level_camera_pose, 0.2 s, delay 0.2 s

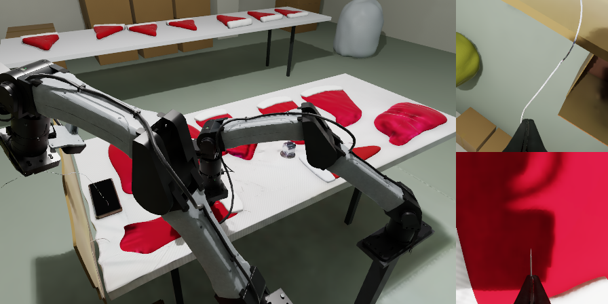R -52 623 633, -5 99 11, -43 -12 90, 0. L -411 388 488, -47 86 21, 64 49 -59, 0. Camera 659, 0 57 82, 100 0 0
R487656408495599511457488590000 L397597372453586521564549441000

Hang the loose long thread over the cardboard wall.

R484659408495599513459486590000 L394603371456588518566545440000
